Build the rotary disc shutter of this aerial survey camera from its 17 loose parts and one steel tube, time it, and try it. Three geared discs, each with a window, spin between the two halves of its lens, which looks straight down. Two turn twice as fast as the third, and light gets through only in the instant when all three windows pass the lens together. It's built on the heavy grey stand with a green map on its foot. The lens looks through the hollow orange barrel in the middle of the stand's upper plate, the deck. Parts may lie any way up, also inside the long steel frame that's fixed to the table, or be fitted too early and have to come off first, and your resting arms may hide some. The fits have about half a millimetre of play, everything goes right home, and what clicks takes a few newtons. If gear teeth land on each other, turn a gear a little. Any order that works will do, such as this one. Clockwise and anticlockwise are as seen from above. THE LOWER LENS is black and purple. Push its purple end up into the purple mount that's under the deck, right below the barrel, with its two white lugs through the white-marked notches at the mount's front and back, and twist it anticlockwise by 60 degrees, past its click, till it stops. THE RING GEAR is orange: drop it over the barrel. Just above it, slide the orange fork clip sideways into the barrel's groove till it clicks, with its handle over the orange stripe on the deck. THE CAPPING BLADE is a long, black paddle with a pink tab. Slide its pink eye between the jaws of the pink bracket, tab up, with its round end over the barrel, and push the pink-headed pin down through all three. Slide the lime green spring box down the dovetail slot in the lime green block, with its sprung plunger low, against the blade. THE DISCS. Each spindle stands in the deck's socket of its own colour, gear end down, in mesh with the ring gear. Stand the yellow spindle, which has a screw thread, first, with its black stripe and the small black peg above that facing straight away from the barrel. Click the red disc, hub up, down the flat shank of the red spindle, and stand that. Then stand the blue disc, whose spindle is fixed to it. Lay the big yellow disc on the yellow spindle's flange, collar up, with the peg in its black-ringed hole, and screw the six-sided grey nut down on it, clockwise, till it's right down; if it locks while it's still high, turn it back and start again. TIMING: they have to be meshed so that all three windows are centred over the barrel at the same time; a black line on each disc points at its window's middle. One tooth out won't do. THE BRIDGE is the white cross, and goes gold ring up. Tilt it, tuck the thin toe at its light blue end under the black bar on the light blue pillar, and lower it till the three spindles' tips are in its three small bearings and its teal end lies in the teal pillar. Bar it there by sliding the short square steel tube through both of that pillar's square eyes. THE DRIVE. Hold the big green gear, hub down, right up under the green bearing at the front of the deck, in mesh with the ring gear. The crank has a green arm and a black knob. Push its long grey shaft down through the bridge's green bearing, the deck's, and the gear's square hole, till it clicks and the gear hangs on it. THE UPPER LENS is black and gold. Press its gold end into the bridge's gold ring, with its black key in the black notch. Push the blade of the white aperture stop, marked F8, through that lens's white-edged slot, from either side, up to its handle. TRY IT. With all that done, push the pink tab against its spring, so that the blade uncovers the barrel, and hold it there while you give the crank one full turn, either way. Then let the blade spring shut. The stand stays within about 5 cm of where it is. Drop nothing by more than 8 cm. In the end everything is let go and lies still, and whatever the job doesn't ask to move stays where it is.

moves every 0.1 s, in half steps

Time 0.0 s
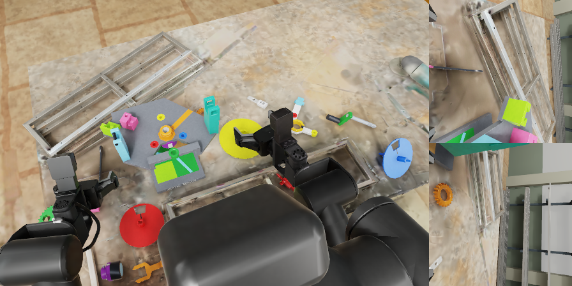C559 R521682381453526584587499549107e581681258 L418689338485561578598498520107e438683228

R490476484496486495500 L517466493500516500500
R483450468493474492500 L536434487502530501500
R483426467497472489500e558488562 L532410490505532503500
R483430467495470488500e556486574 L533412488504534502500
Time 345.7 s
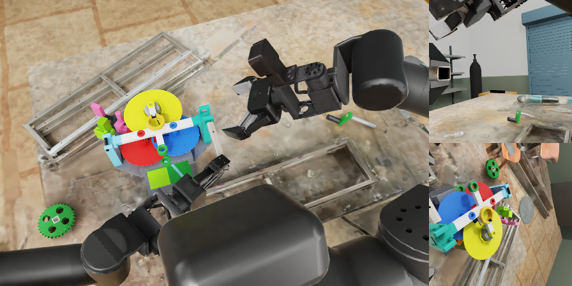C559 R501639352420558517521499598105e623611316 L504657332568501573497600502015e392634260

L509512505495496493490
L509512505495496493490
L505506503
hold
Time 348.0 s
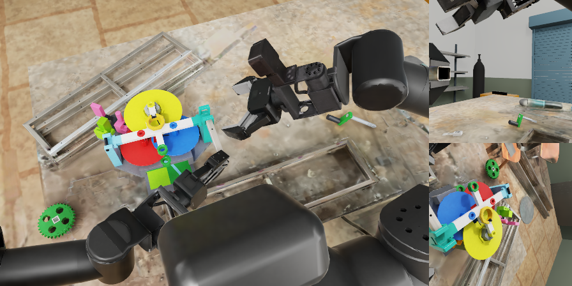C559 R501639352420558517521499598105e623611316 L504658335567499574503600499015e393636261

L496504503
L495502502
L495500502
L497500505
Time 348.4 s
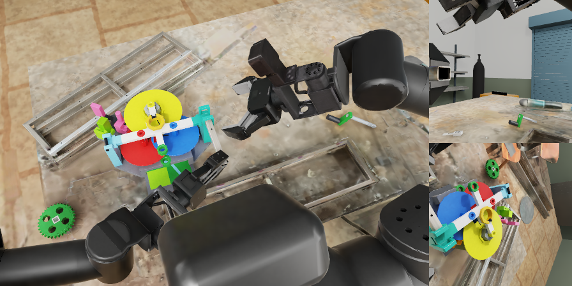C559 R501639352420558517521499598105e623611316 L503659335567499574503600499015e393635260

L498500508
L498500508
L498500504
hold
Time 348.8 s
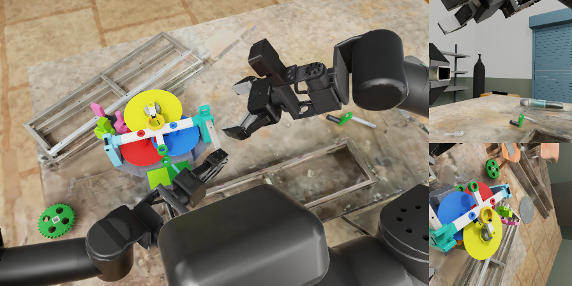C559 R501639352420558517521499598106e623611316 L503659336567499574503600499015e393635261

hold
L497500510
L495500518
L493500523
L493498521
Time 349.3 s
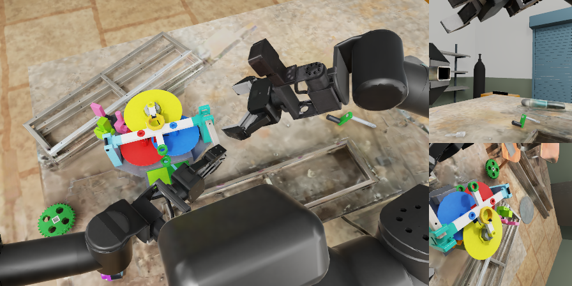C559 R501639352420558517521499598106e623611316 L502659340567499574502600499015e393635262

L493498521
L493498517
L495498513
L495500513
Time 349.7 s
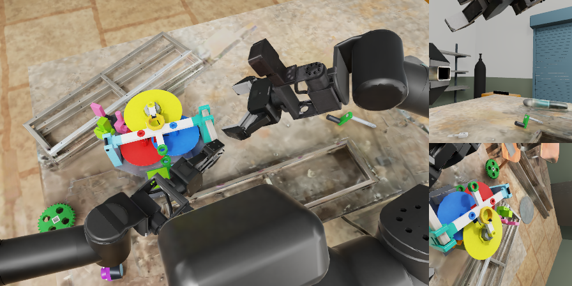C559 R501639352420558517521499598106e623611316 L501659343567499574502600499015e393634262

L495500513
L494498515
L497498510
L500500504
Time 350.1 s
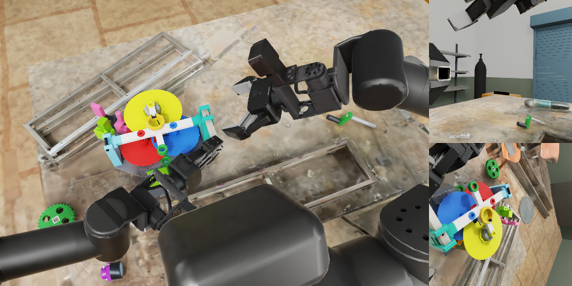C559 R501639352420558517521499598106e623611316 L500659345567499574502600499015e394633263

hold
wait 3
L497498510501500498509
L494500520
L492500525
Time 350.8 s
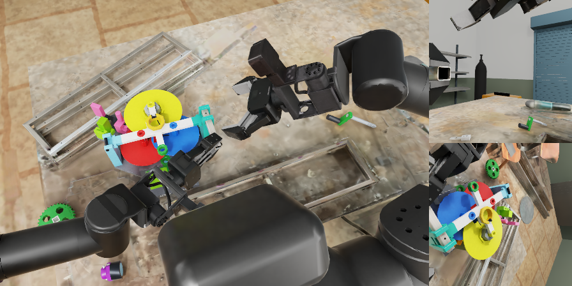C559 R501639352420558517521499598106e623611316 L500659348567498574503600499015e394633264

L492500525
L492500525
L494500520
L494500515
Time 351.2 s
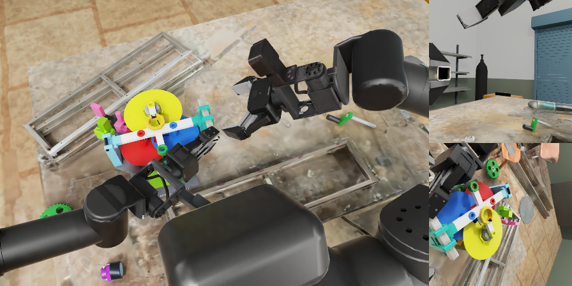C559 R501639352420558517521499598106e623611316 L498659352567498574503600500015e395633266

L494500515
L494500515
L494500515
L496500512
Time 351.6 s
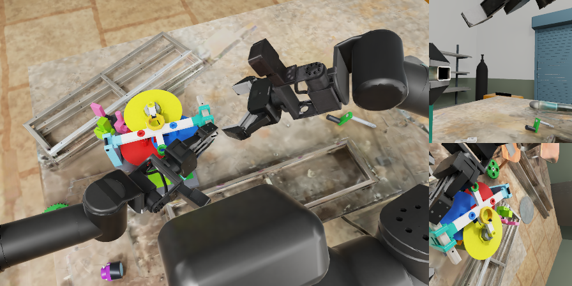C559 R501639352420558517521499598106e623611316 L497659355567498574503600500015e395632266

L497500505
hold
hold
hold
L500500500502500501516
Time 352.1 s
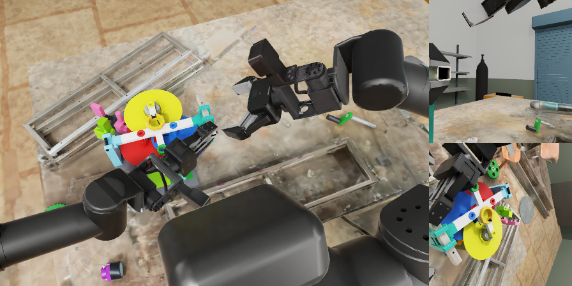C559 R501639352420558517521499598106e623611316 L497659355567498574503600500017e395632267

L500500500502500501516
L500502500500500500511
hold
hold
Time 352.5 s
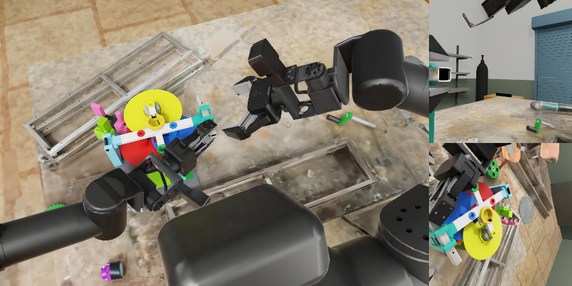C559 R501639352420558517521499598106e623611316 L497658355567498574503600500030e395632266

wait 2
L486502484
L470502466
L463502458
L464500457
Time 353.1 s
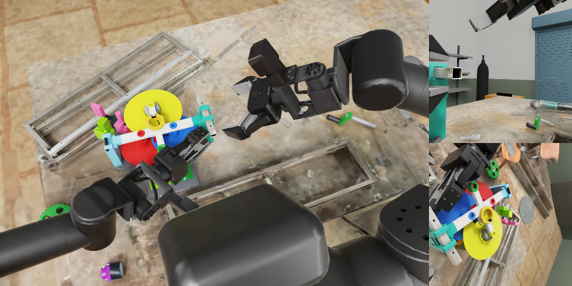C559 R501639352420558517521499598106e623611316 L492659350567498575503600500030e392631261

L459500454492500512500
L452500448484500523500
L467492465489500517500
L467494465490498515507
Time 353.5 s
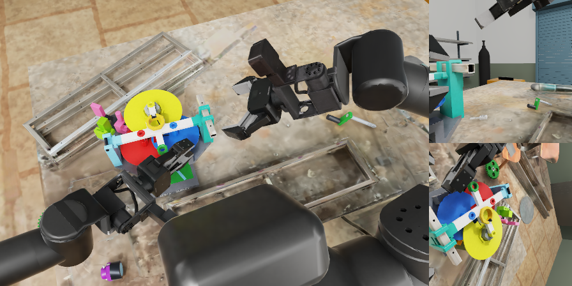C559 R501639352420558517521499598106e623611316 L483659341565513575491599491031e385624247

L457504453484498521507
L459500456488500519505e484464440
L460502459489500517500e488468440
L455510452485498519500
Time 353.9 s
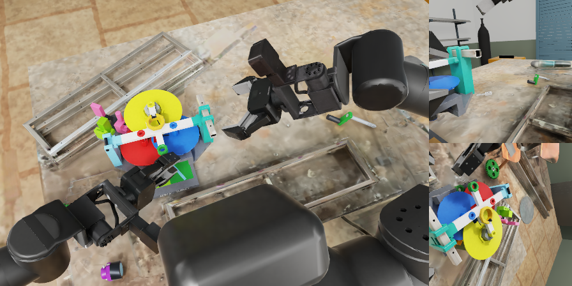C559 R501639352420558517521499598106e623611316 L474661332562530573477595480037e383618234

L452510453487498520500
L454510454488500519506
L452512453488498519506
L451514452487498520500
